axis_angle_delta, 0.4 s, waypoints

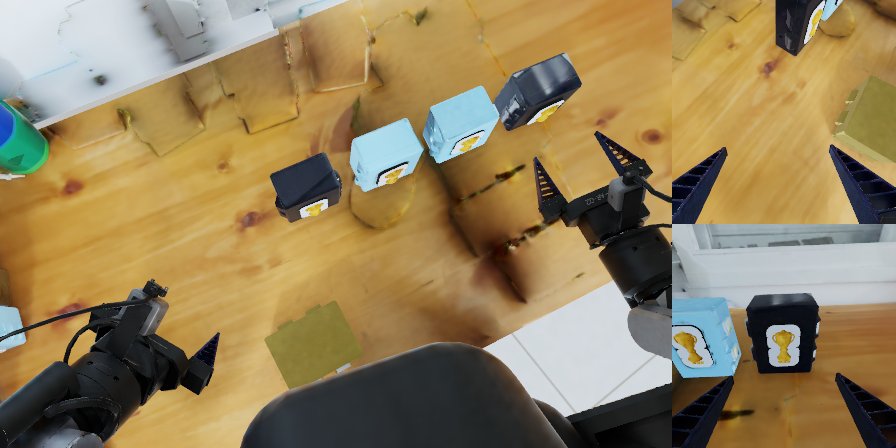R 329 -440 75, 98 9 -18, 9 -100 0, 102. L 262 171 131, 40 -49 -77, -74 -67 4, 103. Camera 167 -16 1016, 17 -6 -98, -31 -95 0

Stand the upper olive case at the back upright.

right position: 0.0 0.0 0.0; gripper: 10.3
left position: -8.7 -8.1 -3.4; rotation: -0.11 -0.12 -0.99 27.7
